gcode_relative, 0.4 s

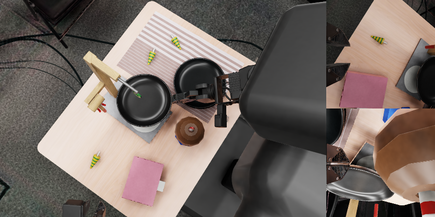R 265 -68 80, 65 46 -60, 48 36 80, 4. L 267 373 205, 22 -37 -90, -87 -50 0, 33. Camera 162 154 1058, 12 -17 -98, -83 -56 0

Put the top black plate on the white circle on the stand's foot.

T1 G91 G1 X-17.6 Y22.4 Z-16.4 A-0.3 B0.1 C3.4 S0.0
T2 G91 G1 X0.0 Y0.0 Z0.0 A0.0 B0.0 C0.0 S33.9
